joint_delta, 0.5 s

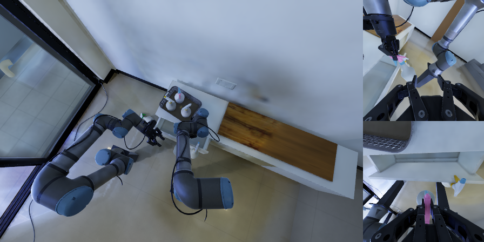R joints -67 -101 -113 -83 111 19, 368 -193 529, -51 16 -85, -7 -99 -14, 15. L joints -89 -73 -133 -92 35 86, 250 -44 657, -26 -84 -48, -85 -4 53, 60. Camera 205 -219 1640, 24 10 -96, 37 -93 0

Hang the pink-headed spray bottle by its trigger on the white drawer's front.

R555485446616422582485 L500500500500500500499
